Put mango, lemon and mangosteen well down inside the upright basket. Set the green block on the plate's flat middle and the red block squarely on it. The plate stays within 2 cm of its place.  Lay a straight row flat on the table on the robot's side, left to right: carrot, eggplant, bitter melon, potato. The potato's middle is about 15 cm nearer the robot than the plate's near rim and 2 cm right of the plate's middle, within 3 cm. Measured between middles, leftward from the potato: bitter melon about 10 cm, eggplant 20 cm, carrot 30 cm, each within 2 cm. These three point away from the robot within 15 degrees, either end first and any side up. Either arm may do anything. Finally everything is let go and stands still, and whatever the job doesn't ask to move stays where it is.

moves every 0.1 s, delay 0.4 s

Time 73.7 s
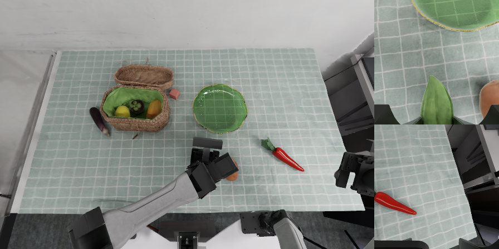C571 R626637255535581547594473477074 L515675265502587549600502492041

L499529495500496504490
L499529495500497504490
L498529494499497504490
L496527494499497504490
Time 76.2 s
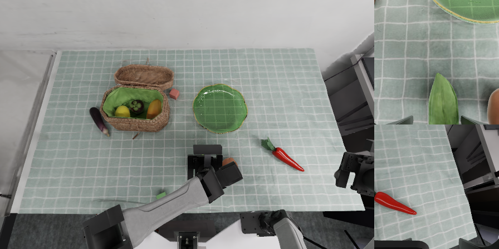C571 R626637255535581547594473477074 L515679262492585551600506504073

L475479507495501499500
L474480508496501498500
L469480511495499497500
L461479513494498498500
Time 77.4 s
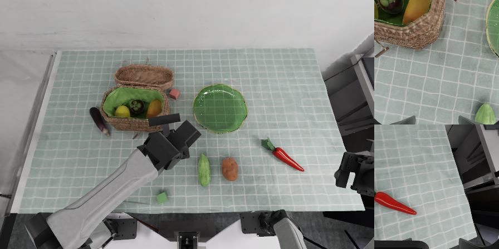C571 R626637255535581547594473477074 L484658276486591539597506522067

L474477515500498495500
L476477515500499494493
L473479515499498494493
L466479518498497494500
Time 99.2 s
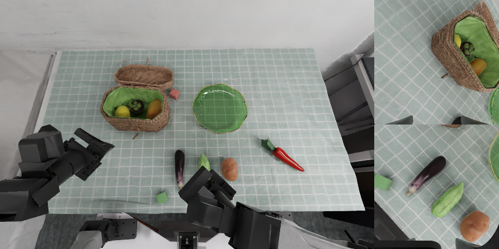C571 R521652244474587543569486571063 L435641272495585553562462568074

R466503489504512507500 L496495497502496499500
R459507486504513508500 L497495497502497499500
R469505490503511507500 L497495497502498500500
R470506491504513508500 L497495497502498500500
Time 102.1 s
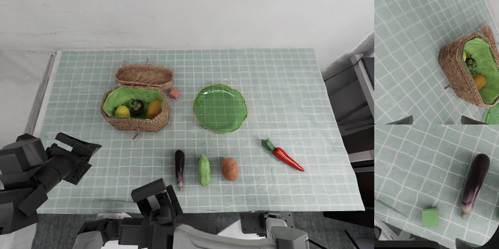C571 R482667233486588545593496537063 L427639271488583555551458575074

R495503499495498499500
R496502498497498499500
R496502499498498500500
R497502500
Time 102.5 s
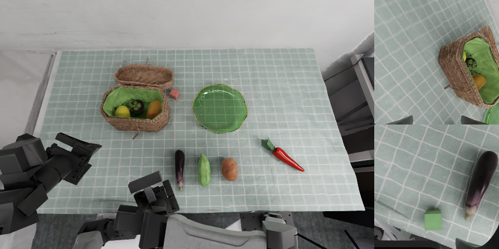C571 R480668235488592537593497537063 L427639271488583555551458575074

R498502500
R498502501
R498502501
R498500501
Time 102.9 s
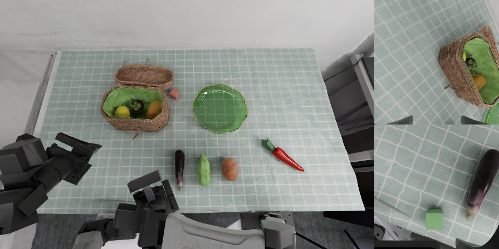C571 R479668234488593535592498538063 L427639271488583555551458575074

R498499500
hold
hold
hold
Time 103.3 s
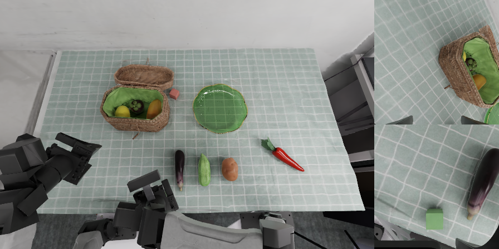C571 R479669235488593534592497539063 L427639271488583555551458575074

R499513503
R498527505
R503539507
R511548506499500493500
R512542504499499493500
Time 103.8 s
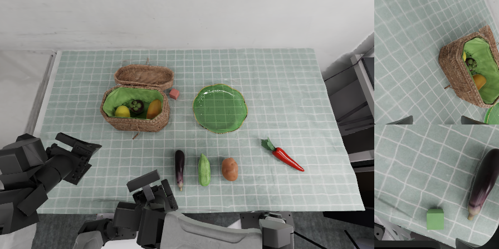C571 R478669235487593534592499539063 L427639271488583555551458575074

R511533503499499494500
R510521501499499496500
R510514499499500496500
R511510498499500496500
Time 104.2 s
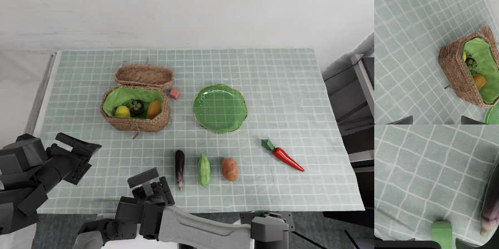C571 R475678237484593534592501539063 L427639271488583555551458575074

R511510497499500496500
R511510497499500496500
R511510497499500496500
R508507498
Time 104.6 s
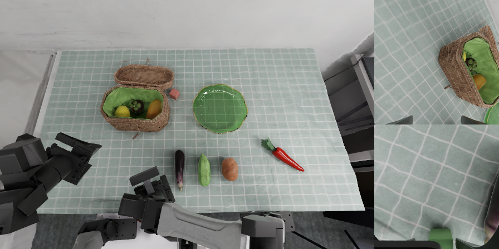C571 R475682239485593534592501539063 L427639271488583555551458575074

R505504499
R502502499500500499460
R502501500500500499460
R501501500500500500460
R501500500500500500473
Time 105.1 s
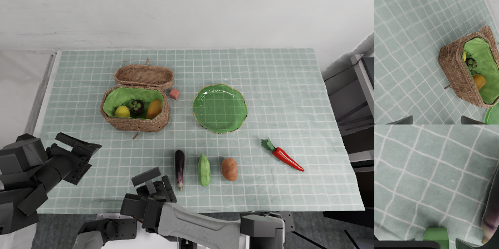C571 R477684238487593534592498539063 L427639271488583555551458575074

R501500500500500500476
R500499500500500500476
R499499500500500500476
R493486502501500504490
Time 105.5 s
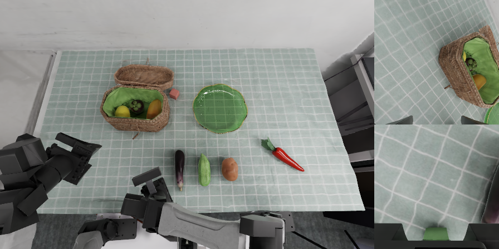C571 R477685238488593534592498539025 L427639271488583555551458575074

R486473503502500507490
R495456509501500504490
R502441514500500501490
R498448514501500503490
R490461511502499507490
R490473504502499508490
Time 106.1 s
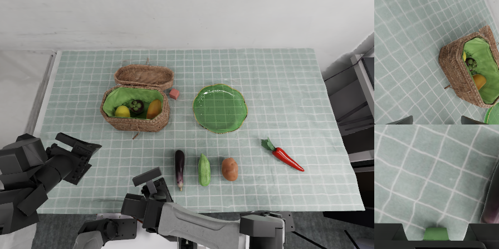C571 R478684238490594533592496539025 L427639271488583555551458575074

R492477501502499506490
R493478501502499506490
R492478501502499507490
R492479501502499506490
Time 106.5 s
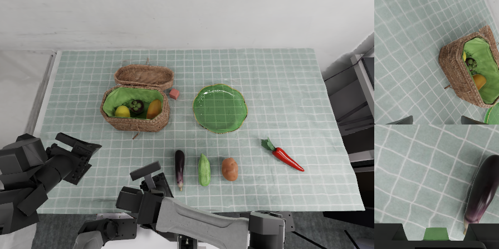C571 R480675241494594532592493539025 L427639271488583555551458575074

R493483501501499505490
R496491500
hold
R502503498
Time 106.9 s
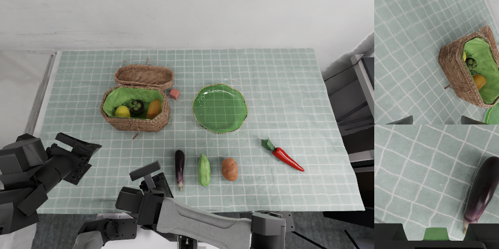C571 R479673242492594533592495539025 L427639271488583555551458575074

R502503498
R501503499
R501503499
R501503499
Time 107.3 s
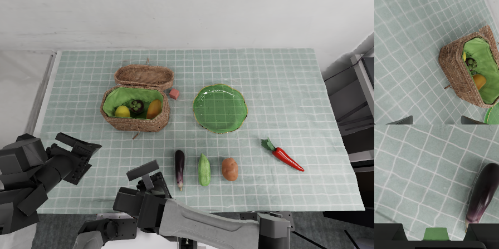C571 R478669242487593534592498540025 L427639271488583555551458575074

R501503499
R501503499
R501503500
R501503500
R508498509499499499490
R516493518498497498490
R523489529498496498490
R527485537499496499490
R528484536499496499490
R530486534498495498490
R529489533498494498490
R528489534498494499490
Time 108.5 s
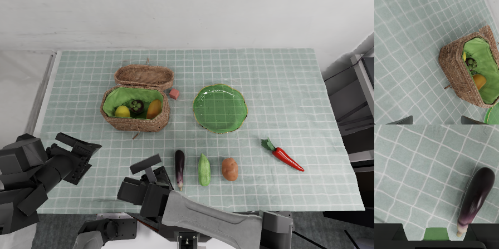C571 R481668248489594531591497541025 L427639271488583555551458575074

R519490523499495500490
R519489523499495501490
R519488527500495502490
R524487534500496502490
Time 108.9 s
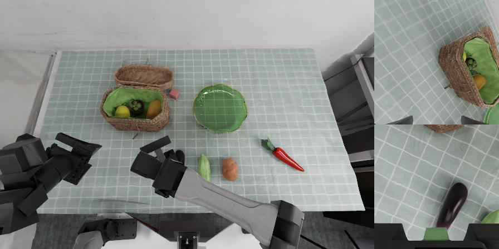C571 R490664260490595529590496543025 L427639271488583555551458575074

R518487527501497502490
R517488526501496502490
R517487529501495503490
R521488536501495503490
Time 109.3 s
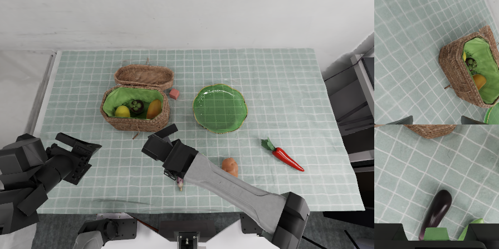C571 R496664269491596526588496547025 L427639271488583555551458575074

R516489529501496502490
R516494528501495502490
R517499530501494502490
R522502536501495501490
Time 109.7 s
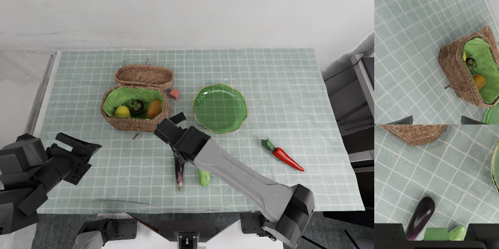C571 R503662278490596524587497549025 L427639271488583555551458575074

R515502530501496501490
R513506531501495501490
R515512532500494501490
R521515539500494500490
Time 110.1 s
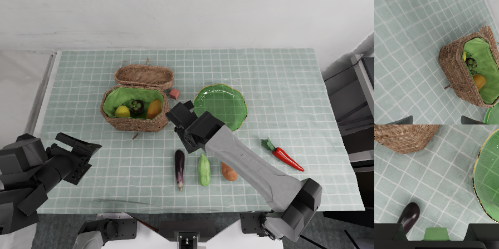C571 R509660286488596524586498552025 L427639271488583555551458575074

R516512530500496500490
R515513530501494500490
R515513532502493501490
R520516540502493501490
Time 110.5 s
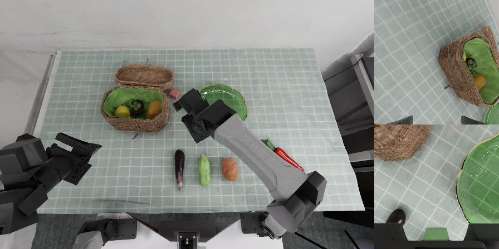C571 R515660296485596524584499555025 L427639271488583555551458575074

R517515530501496500490
R517517530501495500490
R517517532501493501490
R520520539502492501490
